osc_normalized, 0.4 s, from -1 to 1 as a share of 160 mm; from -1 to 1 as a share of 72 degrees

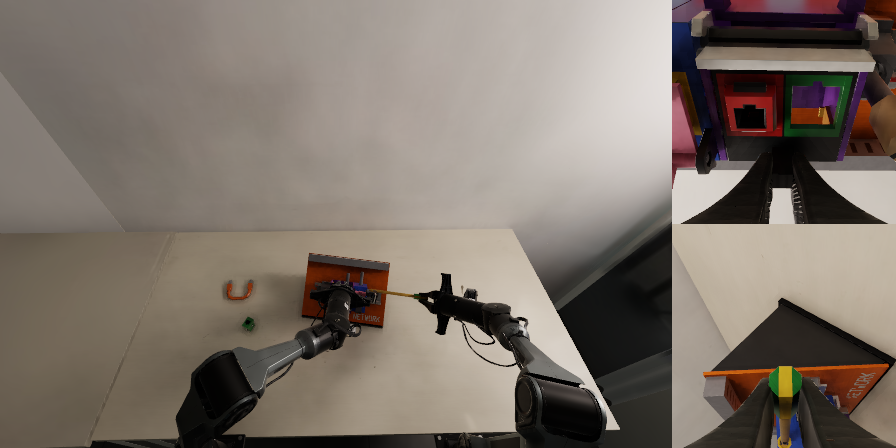R 367 -248 141, 58 49 -65, -78 12 -61, 16. L 392 -5 160, 83 -12 -54, 14 99 0, 12. Camera -52 34 926, 67 -2 -74, -1 -100 2

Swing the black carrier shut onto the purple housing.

[0.004, 0.015, 0.000, 0.000, 0.000, 0.000, 1.00, 0.006, 0.000, 0.022, -0.001, -0.006, 0.002, 0.80]
